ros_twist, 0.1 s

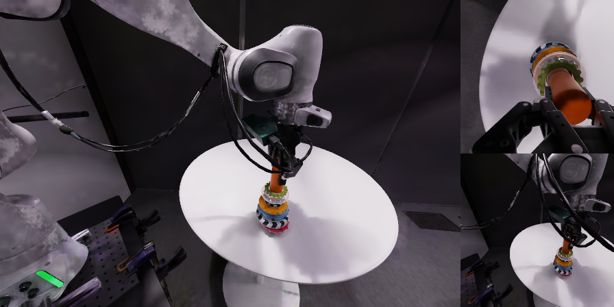R 548 -319 197, -2 0 -100, 50 87 -1, 39. Camera 189 -506 490, 59 65 -48, 73 -68 -2

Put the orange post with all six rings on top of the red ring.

twist: {linear: {x: 0.000, y: 0.003, z: -0.001}, angular: {x: 0.00, y: 0.00, z: 0.00}}
gripper: {position: 0.000}
